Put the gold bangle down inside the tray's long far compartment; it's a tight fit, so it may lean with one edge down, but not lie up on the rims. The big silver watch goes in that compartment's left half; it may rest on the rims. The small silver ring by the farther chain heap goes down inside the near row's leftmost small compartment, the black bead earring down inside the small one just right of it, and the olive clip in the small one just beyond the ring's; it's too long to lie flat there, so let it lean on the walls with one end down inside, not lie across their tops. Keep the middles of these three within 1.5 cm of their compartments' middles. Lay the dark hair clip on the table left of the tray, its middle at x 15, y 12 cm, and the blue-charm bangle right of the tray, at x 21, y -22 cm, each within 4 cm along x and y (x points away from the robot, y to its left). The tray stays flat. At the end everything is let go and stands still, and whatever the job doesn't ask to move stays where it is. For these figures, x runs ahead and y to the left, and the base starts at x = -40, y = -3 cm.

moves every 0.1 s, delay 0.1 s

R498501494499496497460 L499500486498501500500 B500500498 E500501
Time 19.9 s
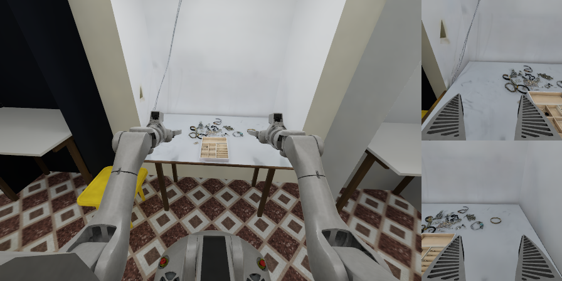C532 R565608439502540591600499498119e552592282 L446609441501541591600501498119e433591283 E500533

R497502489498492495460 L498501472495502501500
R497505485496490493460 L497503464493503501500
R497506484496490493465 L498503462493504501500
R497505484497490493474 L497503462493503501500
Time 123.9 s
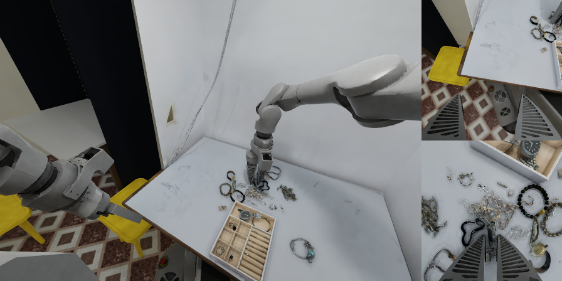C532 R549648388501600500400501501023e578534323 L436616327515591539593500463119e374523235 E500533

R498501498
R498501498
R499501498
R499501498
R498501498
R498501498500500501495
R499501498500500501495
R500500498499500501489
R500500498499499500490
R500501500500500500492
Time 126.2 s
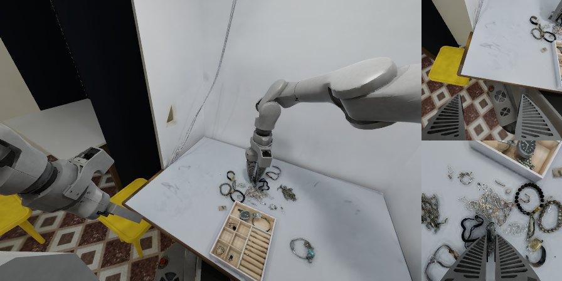C532 R549645389500600499400500501016e576535324 L436616327515591539593500463119e374523235 E500533

R499479504
R500486503
R500493502
R500496501
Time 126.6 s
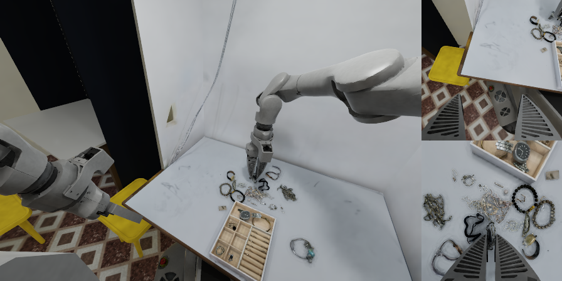C532 R548641389500600499400500501016e576532324 L436616327515591539593500463119e374523235 E500533

R500497502
R500497502
R500497501
hold
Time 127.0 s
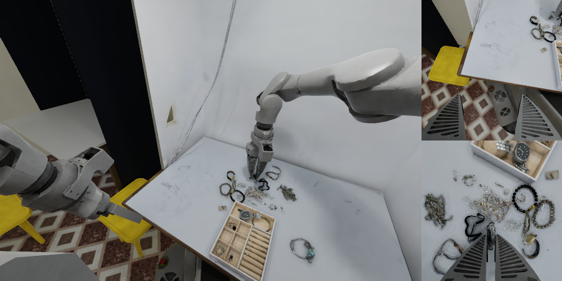C532 R548640390500600499400500501016e576532324 L436616327515591539593500463119e374523235 E500533

hold
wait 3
R498489499
R496477497500501500500
R487483490501505500500
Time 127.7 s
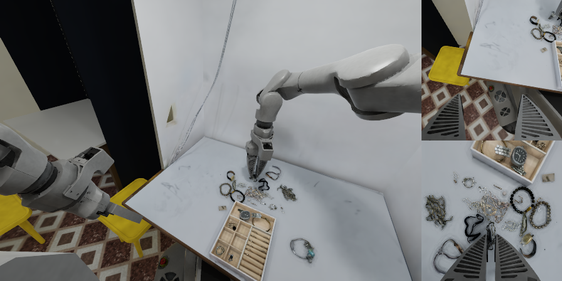C532 R547635388499600499400499501016e578528324 L436616327515591539593500463119e374523235 E500533

R480494482501509499500
R480498479500509499500
R479499480500508499500
R478500479500509499500
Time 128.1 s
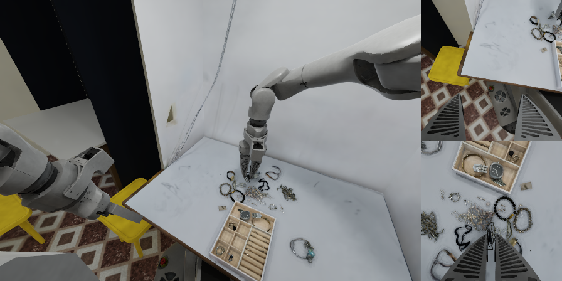C532 R536633381499600499401499513016e583519322 L436616327515591539593500463119e374523235 E500533

R478501477500509499500
R478501477501509499500
R477501477501509499500e502493499
R478501477500509499500e500496500
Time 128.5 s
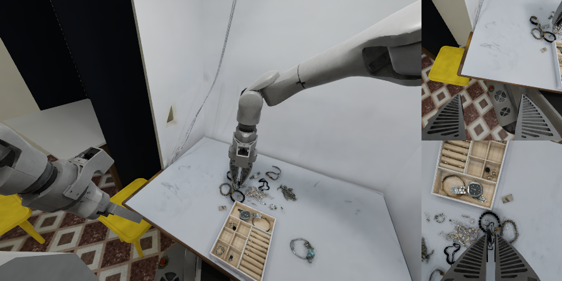C532 R526633372500600500403500526016e583514322 L436616327515591539593500463119e374523235 E500533

R475502476500509500500
R474501477500509500500
R473500477500508500500
R474501477500508499500
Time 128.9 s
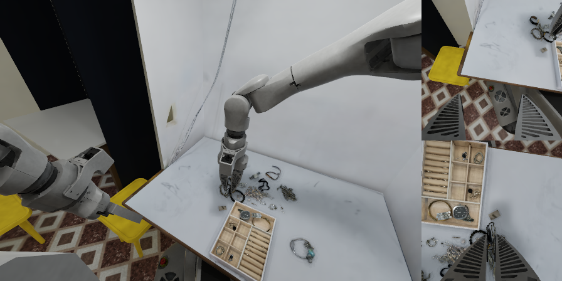C532 R515634362499600499408499539016e581512322 L436616327515591539593500463119e374523235 E500533

R473501477500509499500
R474501477501509500500
R474501477501508500500
R473501477501508499500
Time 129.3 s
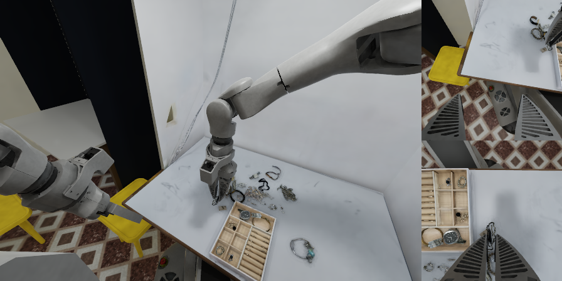C532 R504633352499600499414500551016e575511323 L436616327515591539593500463119e374523235 E500533

R473502478500508499500
R475506477500509500500e482512504
R476510477500509500500e482516504
R487510483500505499500
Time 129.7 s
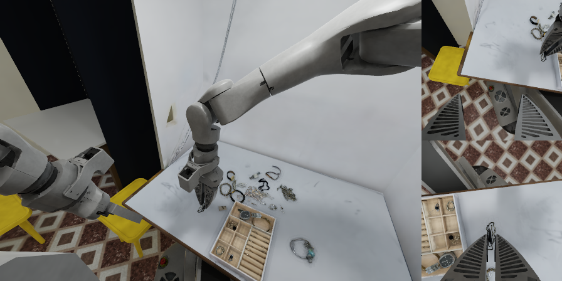C532 R493634344499600500421499562016e568513325 L436616327515591539593500463119e374523235 E500533

R495514492
R497519496
R499521497
R502521499
